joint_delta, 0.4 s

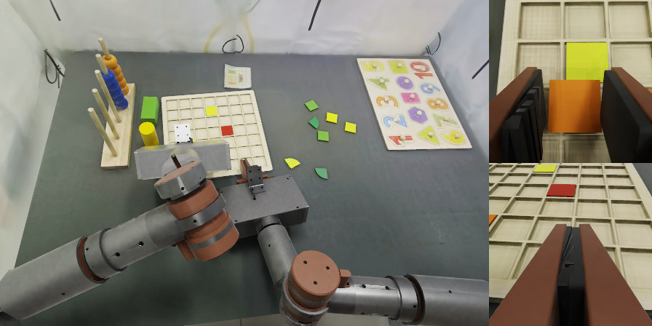R joints -54 110 19 -59 -40 73 85, 470 91 28, 92 16 -37, 17 -99 0, 0. L joints -107 -86 146 -106 18 99 -69, 508 209 36, 59 5 -81, 9 -100 0, 25. Camera 205 163 564, 46 -12 -88, -8 -99 9

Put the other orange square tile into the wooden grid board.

R500498503496508502492500 L507485491507513498514496
